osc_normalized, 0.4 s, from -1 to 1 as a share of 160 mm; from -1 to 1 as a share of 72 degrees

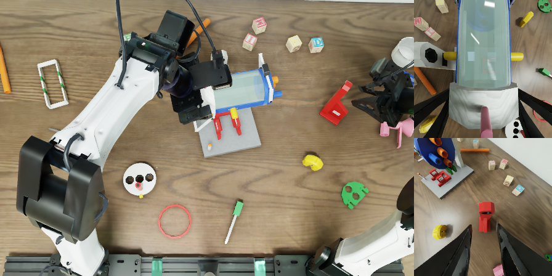R 383 -348 145, 42 57 -71, 81 -58 2, 40. L 372 17 151, 11 -48 -87, -97 -23 0, 94. Camera 40 33 856, 32 -3 -95, 0 -100 4

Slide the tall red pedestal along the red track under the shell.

[0.000, 0.000, 0.005, 0.000, 0.000, 0.000, 0.19, 0.052, 0.022, 0.020, -0.005, -0.002, 0.007, -0.06]
